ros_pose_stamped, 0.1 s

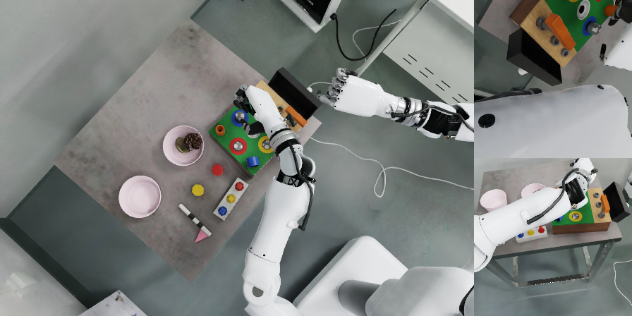R 508 -213 201, 60 22 -77, 48 67 56, 28, tips -39 125 189, -45 172 208, -50 121 152, -70 125 143, -91 131 136. L 624 -51 132, 47 24 -85, 66 -74 15, 39, tips 21 91 202, 22 166 214, 33 118 159, 55 122 155, 77 127 151. Camera 441 145 1001, 12 -11 -99, -69 -73 0
right_pose: {position: {x: 0.5081, y: -0.2128, z: 0.2011}, orientation: {x: 0.337, y: 0.878, z: 0.222, w: 0.258}}
right_gripper: {position: 0.0279}
right_thumb: {thumb_x: -0.0390, thumb_y: 0.1253, thumb_z: 0.1894}
right_index: {index_x: -0.0448, index_y: 0.1716, index_z: 0.2075}
right_middle: {middle_x: -0.0500, middle_y: 0.1214, middle_z: 0.1520}
right_ring: {ring_x: -0.0702, ring_y: 0.1248, ring_z: 0.1430}
right_little: {little_x: -0.0911, little_y: 0.1306, little_z: 0.1360}
left_pose: {position: {x: 0.6239, y: -0.0511, z: 0.1324}, orientation: {x: -0.891, y: -0.362, z: -0.274, w: 0.026}}
left_gripper: {position: 0.0395}
left_thumb: {thumb_x: 0.0211, thumb_y: 0.0913, thumb_z: 0.2020}
left_index: {index_x: 0.0220, index_y: 0.1661, index_z: 0.2142}
left_middle: {middle_x: 0.0330, middle_y: 0.1181, middle_z: 0.1592}
left_ring: {ring_x: 0.0549, ring_y: 0.1219, ring_z: 0.1547}
left_little: {little_x: 0.0766, little_y: 0.1266, little_z: 0.1508}

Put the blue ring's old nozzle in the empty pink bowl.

right_pose: {position: {x: 0.5065, y: -0.2107, z: 0.2001}, orientation: {x: 0.337, y: 0.878, z: 0.224, w: 0.255}}
right_gripper: {position: 0.0328}
right_thumb: {thumb_x: -0.0390, thumb_y: 0.1261, thumb_z: 0.1892}
right_index: {index_x: -0.0449, index_y: 0.1707, index_z: 0.2075}
left_pose: {position: {x: 0.6240, y: -0.0509, z: 0.1263}, orientation: {x: -0.891, y: -0.361, z: -0.273, w: 0.027}}
left_gripper: {position: 0.0462}
left_thumb: {thumb_x: 0.0211, thumb_y: 0.0914, thumb_z: 0.2020}
left_index: {index_x: 0.0220, index_y: 0.1660, index_z: 0.2142}
